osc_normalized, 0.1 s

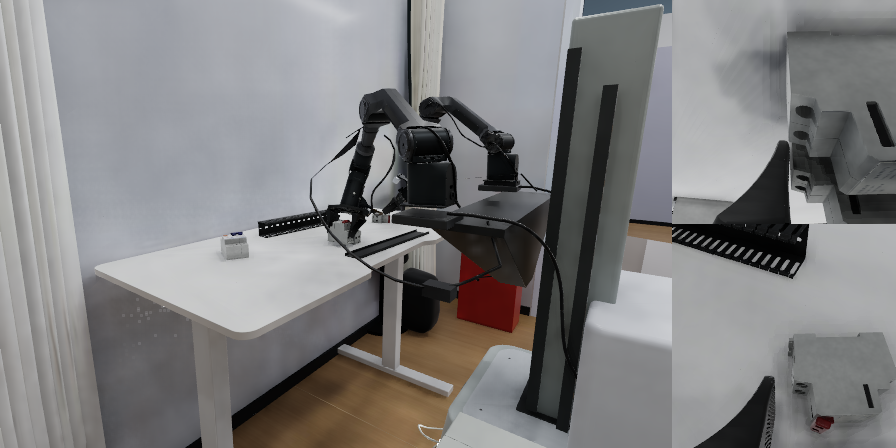R 393 -292 56, 76 26 -59, 32 -95 0, 97. L 347 99 41, 1 48 -88, -100 3 1, 77. Camera -316 1052 314, 57 -79 -21, -81 -58 0

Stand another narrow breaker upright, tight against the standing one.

[0.018, 0.006, -0.026, 0.000, 0.000, 0.000, -1.00, -0.001, -0.010, -0.008, -0.002, -0.003, 0.000, 0.26]
